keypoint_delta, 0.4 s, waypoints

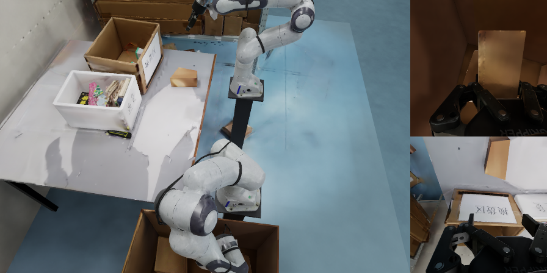R -97 855 1352, -49 87 6, -13 0 -99, 88. L 136 1424 188, 44 89 6, 11 2 -99, 58. Camera 1256, 0 83 56, 100 0 0

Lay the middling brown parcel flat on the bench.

R500500500501500504499500496 L484362501495500537504503458
